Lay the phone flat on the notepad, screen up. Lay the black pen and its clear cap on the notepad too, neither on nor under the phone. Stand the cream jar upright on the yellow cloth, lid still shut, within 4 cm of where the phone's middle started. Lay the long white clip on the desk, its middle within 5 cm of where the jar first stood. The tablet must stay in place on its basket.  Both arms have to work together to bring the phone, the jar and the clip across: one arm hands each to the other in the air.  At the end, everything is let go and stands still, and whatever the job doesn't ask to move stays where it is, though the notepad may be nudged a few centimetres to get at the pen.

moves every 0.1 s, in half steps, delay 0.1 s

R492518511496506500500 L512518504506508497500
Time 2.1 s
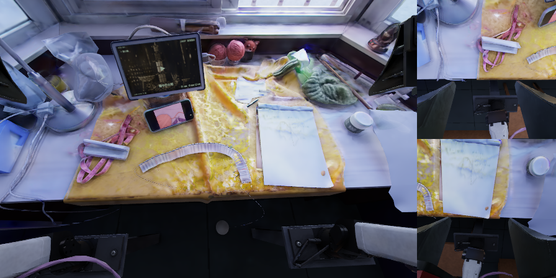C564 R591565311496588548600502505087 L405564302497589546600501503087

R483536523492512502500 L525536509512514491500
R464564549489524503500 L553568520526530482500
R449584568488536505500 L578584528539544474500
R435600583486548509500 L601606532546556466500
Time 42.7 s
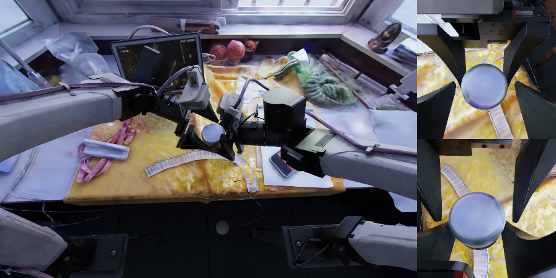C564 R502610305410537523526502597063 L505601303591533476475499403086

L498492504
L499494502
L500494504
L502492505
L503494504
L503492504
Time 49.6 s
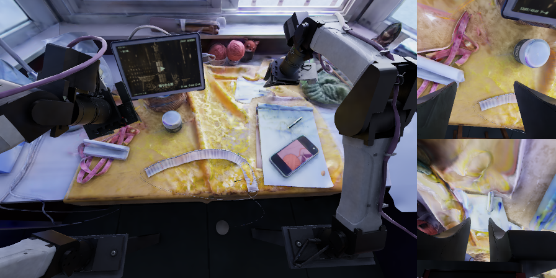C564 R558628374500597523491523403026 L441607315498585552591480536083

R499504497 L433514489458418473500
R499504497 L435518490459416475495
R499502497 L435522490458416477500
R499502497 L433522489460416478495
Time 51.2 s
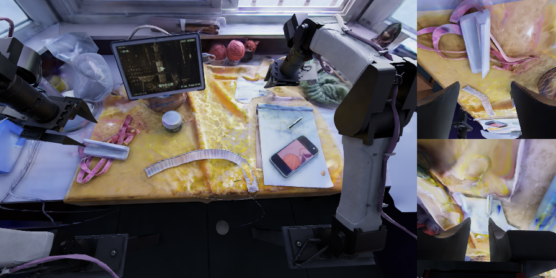C564 R558629373500597522491522403026 L414612309501600502515498599075

L498518492493498501500
L497508496
L497504496
L496502498
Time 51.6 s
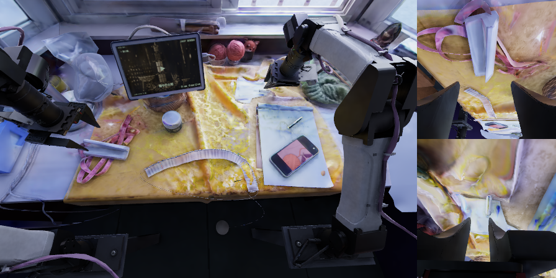C564 R558629373500598522491522403026 L414615308502600498514502599075

hold
hold
hold
hold
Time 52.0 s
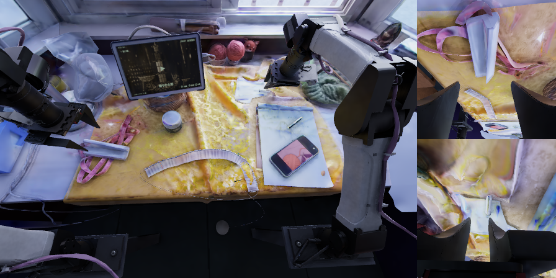C564 R558629373500598522491522403026 L414615308501600498514502599075

R493510496496498503500 L498520499
R487520491492498507500 L495538497
R487532491490498506500 L496558491
R489542492490498506500 L495568488
R491540495491498504500 L497568489
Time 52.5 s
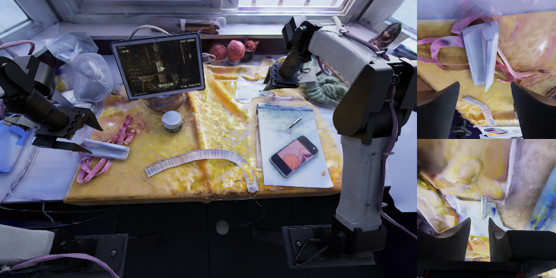C564 R558632372500598518491518402026 L413622308501600499513501599075

R491534495492498502500 L497564489
R493532496494498503500 L498548492
R493528501496500503500 L499534493
R495518502 L500516496
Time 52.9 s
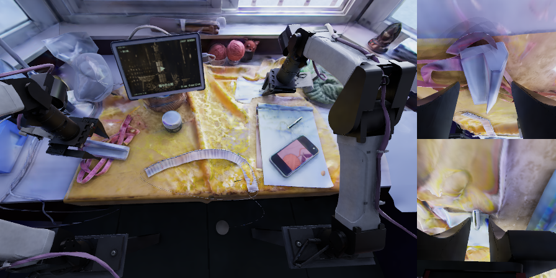C564 R558637370500599514491514401026 L413633307501600498513502599075

R497518501497500501500 L499506497500500500500
R497518501498500499473 L500506496497500501460
R496518503498500499473 L501506494497500501460
R498518504498500499490 L500504496498500499460
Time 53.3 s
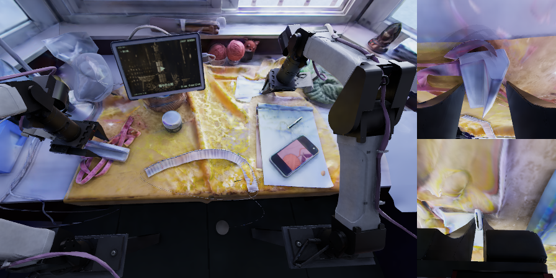C564 R558637370500599514491514401010 L413634307501600499513501599055

R498516504498500499492 L500502496498500499460
R498516504500500500492 L500502496500502500460
R498514504500500500492 L500502496500502500460
R496492507504500502492 L499482502
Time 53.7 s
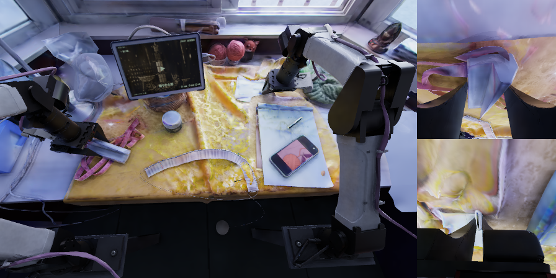C564 R558637370500599514491514401009 L413634307501600499513501599052

R496468512508498502492 L499462506504502500490
R497442514514500503492 L499446506504500500490
R497418519519500503492 L499430511506500501490
R498402521523500503492 L497422523512500502490
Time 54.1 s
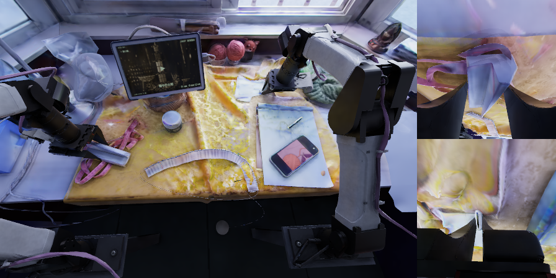C564 R558637370500599514491514401009 L413633304502600492513507599051

R497382523528500504492 L494420533517500502490
R497384523528500504492 L494436533517500502490
R496392520525500504492 L495450529517500502490
R498410517521500502492 L496460525515500501490
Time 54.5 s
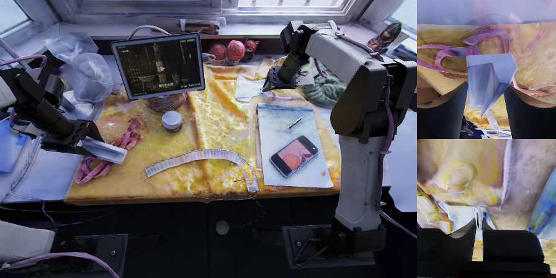C564 R558633371499599517491517402009 L413627304502600492513508599051

R497422514519500503492 L497462523514500503490
R497424514517500502492 L497462523514500503490
R498424512517500502492 L496462525515500501490
R498428512517500502492 L498466521514500503490
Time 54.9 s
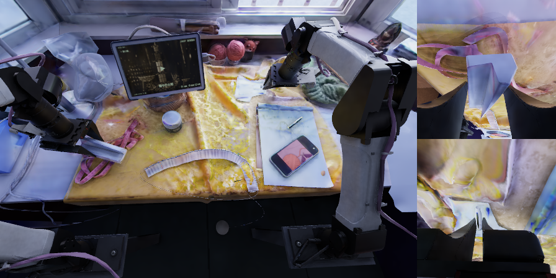C564 R558631372499598519491519402009 L413625305501600494513506599051

R499440511514500503492 L500480513509500500490
R499462506508500502492 L500494504
R499490502
R497506501
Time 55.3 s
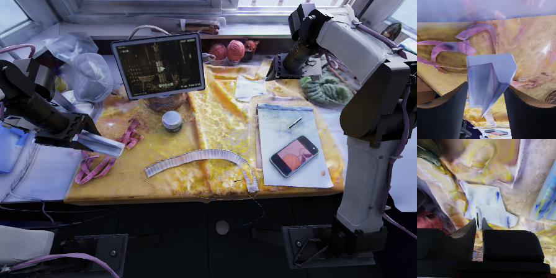C564 R557622373498597526491526404009 L413622307500600499513501599051

R500508500
R500508500
R499510497
R499512497
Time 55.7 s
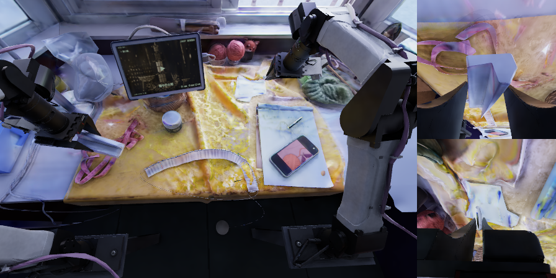C564 R557621374498596527490526404009 L413622307500600499513501599051

R499512497
R499510497
R498510499
R498510499
R500510500
R498510499
R498510499
R498508499
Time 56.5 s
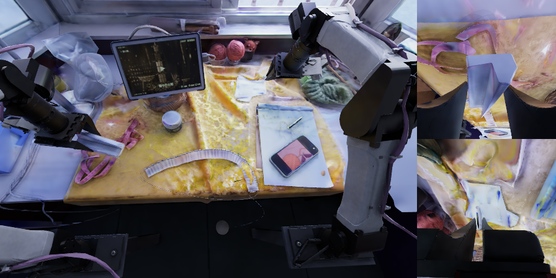C564 R557621374498597526491526404009 L412622307500600499513501599051

R500506500
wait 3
R502510479494500499492 L519498499498504499490
R505522457488500498492 L536494497499506497490
R510524414479500498492 L572484493498510492490
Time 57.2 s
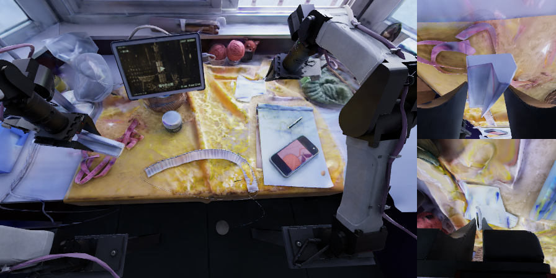C564 R557624372498597524491523403009 L413622307501600499513501599051

R513504389479500498492 L603474490499512488490
R510468380484500500492 L633464490500512484490
R507448381487500502492 L648454491503510481490
R509454378485500503492 L659458493502510480490
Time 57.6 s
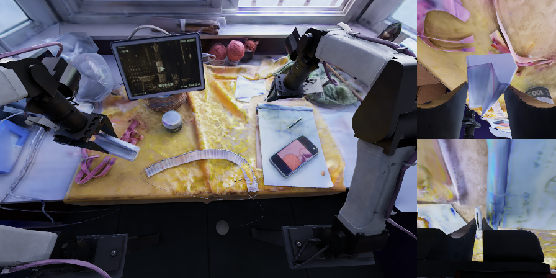C564 R560630354500600507491507401009 L429620305506600494523504597051

R511470367479500500492 L661466489498508478490
R511502392484500500492 L662476486494508478490
R508522422491500500492 L663488481488508480490
R503544452496500500492 L662498478484508480490
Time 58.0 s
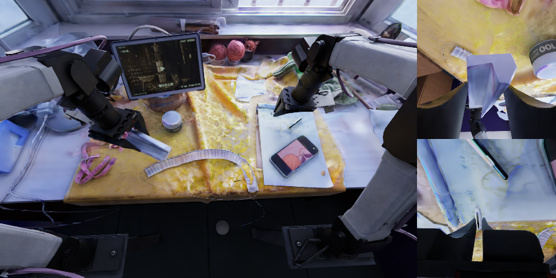C564 R561629336500600496491496401009 L456614304515599494534500594051

R504558468496500500492 L660500477483508482490
R501544478 L646498481484506482490
R502536480 L637496483486506483490
R503514490501500498492 L603498483487502486490
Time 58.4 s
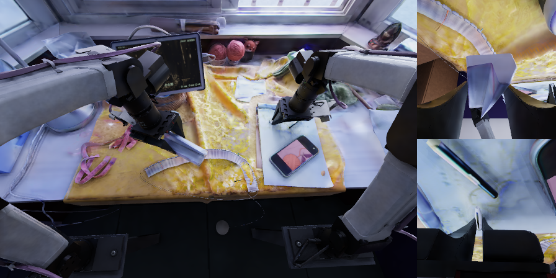C564 R561635333499600495491495401008 L481614302523596487542502591051

R504498502505500498492 L577500485487502491490
R504498502504500497517 L543502487489500494490
R504500502504500497517 L524504490493498496490
R504500502504500497513 L513502489
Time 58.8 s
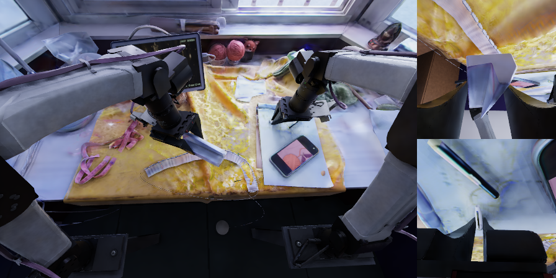C564 R561635334499600496491496401017 L492614302528595483544503590051

R504500497 L508502489
R504500497 L508504489
R505500496 L508504489
R505500496 L507504488
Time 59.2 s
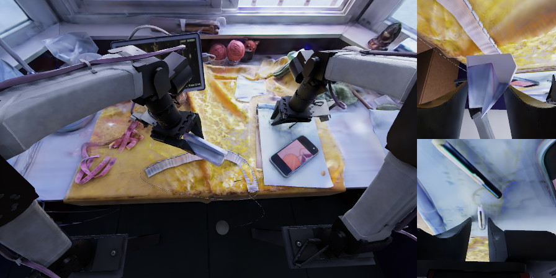C564 R561635335499600497491497400024 L492614302528594482543504590051

R501484494 L503504490
R499466493500500500500 L501504494
R491436488505488498500 L497506496
R481406490514474499500 L497506496
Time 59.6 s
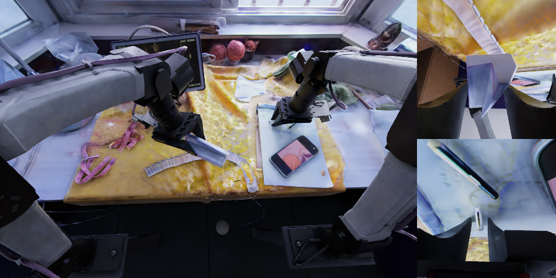C564 R562635333500600495491495401024 L493614301529594481543504590051

R466404479526448498500 L497506496
R457418466532428499500 L497506496
R454434446530414498500 L497506496
R456448438527408496500 L497504496
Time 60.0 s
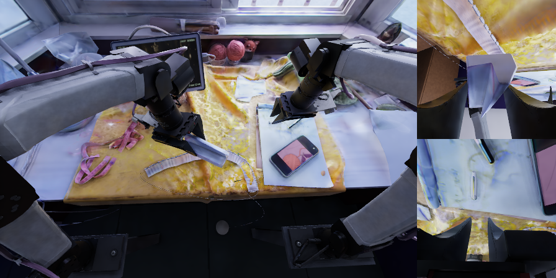C564 R556623328499600506514506401024 L493614301529594481543505590051

R455448439529406497500 L499504497
R453444440530404498500
R450444441533404497500
R450446441533404497500
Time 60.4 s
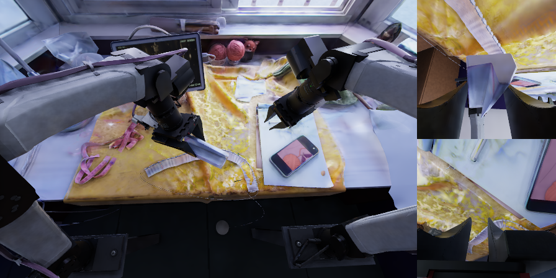C564 R548615320494598521556521420024 L493614300528594481543505590051

R449450438533404497506
R449452438536406497506
R446454439537406495509
R447456437540408494505
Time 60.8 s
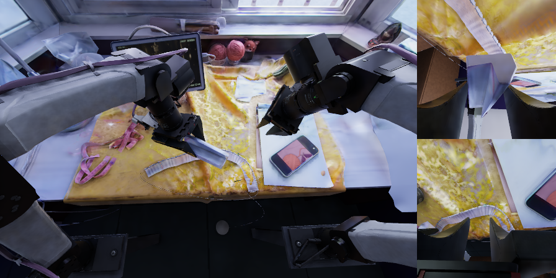C564 R539607311482592534585532458031 L493614300528594481543506590051

R449458438541408492510
R452462438541410491508
R452464442546412491514
R454468443547414489509
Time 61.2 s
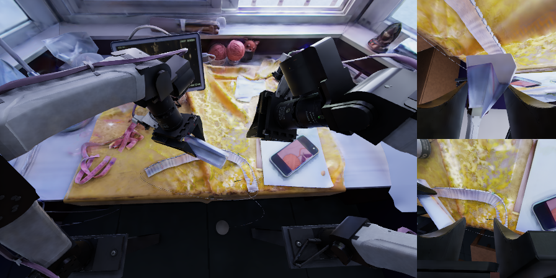C564 R530600303467584543594533507044 L493614300528594481543506590051

R455468444550416488514
R454470443550416488510
R453464445551416489515
R452458447553418490510
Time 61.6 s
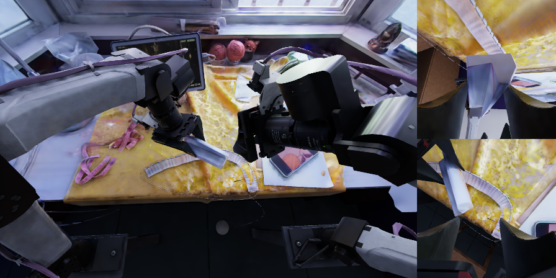C564 R521595294450573546582523553062 L493614300528594481543506590051

R455470457548428492511
R460488469542440493506
R475518484526462494500
R484536491515476494500
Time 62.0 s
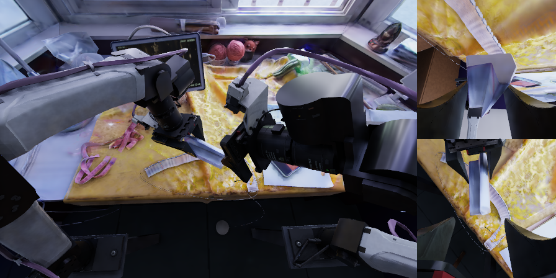C564 R513590290437564544560505580075 L493614300528594481543506590051

R492528493506486497500
R496516491502488496500
R496508491501490498500
R494506490500490500500
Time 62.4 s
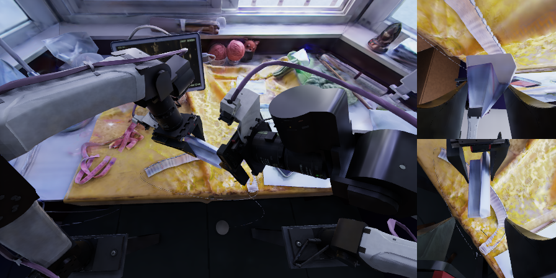C564 R512593290436563544556500583075 L493614300528594481543506590051

R494506490498492499500
R496506491498492499500
R495504493498492499500
R497504494
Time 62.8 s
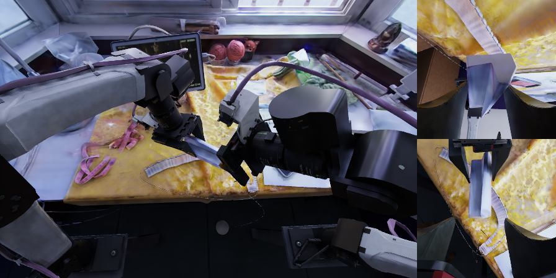C564 R512593289435563542555500584075 L493614300528594481543506590051

R497504496
hold
hold
hold
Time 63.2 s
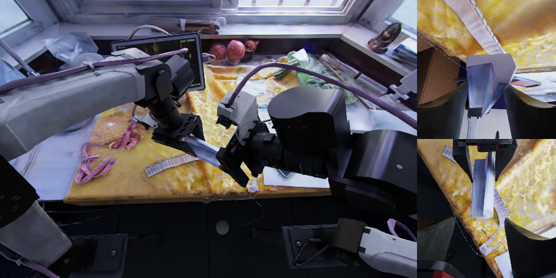C564 R511594289434563540553501585075 L493614300528594481543506590051

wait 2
R498514504501504503500
R494528506500506504500
R494542511500508504500
R492550514500510504500
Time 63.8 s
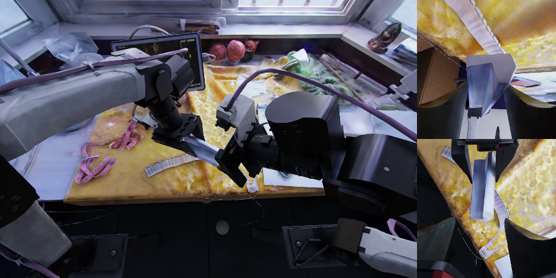C564 R510597289433561541552501585075 L493614300528594481543506590051

R492552511500510504500
R493550510499508502500
R493544510497506501500
R490540510
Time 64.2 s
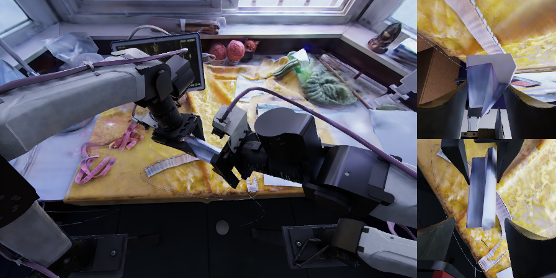C564 R508605290432560542553501585075 L493614300528594481543506590051

R493532510
R494526506497506501500
R497514505
R500504504499506502500
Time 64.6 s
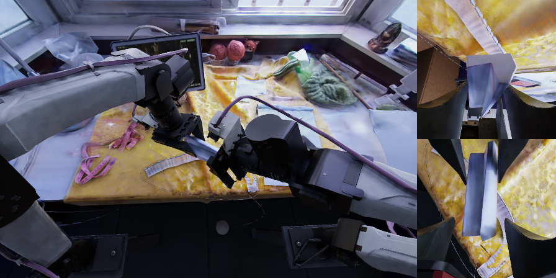C564 R506611291432560542553501585075 L493614300528594481543506590051

R501500503499506502460
R500498504501506503460
R500498504501506503460
R498498504499506502460
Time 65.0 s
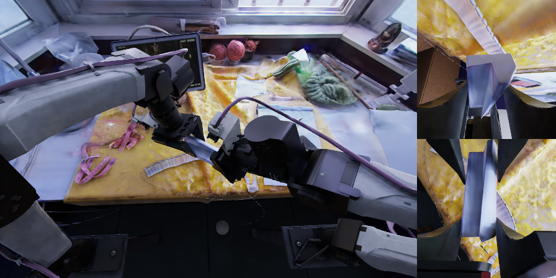C564 R506611291432560542553501585047 L493614300528594481544506590051

R501496503499504502460
R500496504499504502460
R501496503
R501496503
R501496503
R501496503
R501496503
R499496502
R499496502
R500496504
R500496504
R499496502
R497496501
R499496502
R499496502
R499496502
R499496502
R497496501
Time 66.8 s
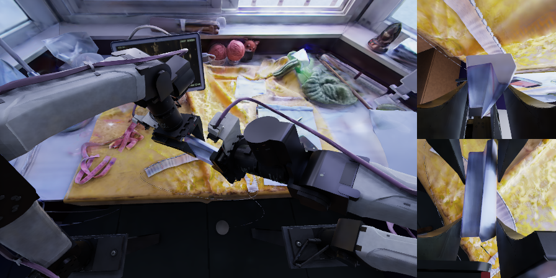C564 R506612291432560542554501584047 L493614300528594481544505590051

hold
R497496501
R499496502
R497496501
R497496501
hold
R499496502
R497496501
hold
L499498502500500500521
L499498502500500500521
L499498502500500500517
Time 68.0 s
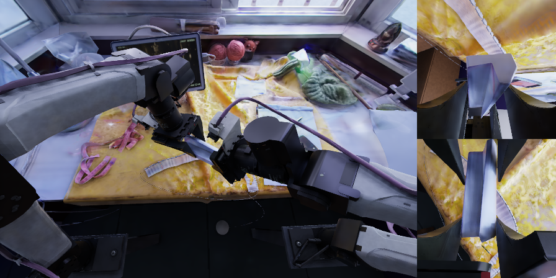C564 R506611291433560543556504583047 L493614300528594480543506590061

R500502500506492497490
R501504498507490495490 L497500501504506500500
R501504498507490495490 L498500499504508500500
R501504498507490495490 L491484504504506500500
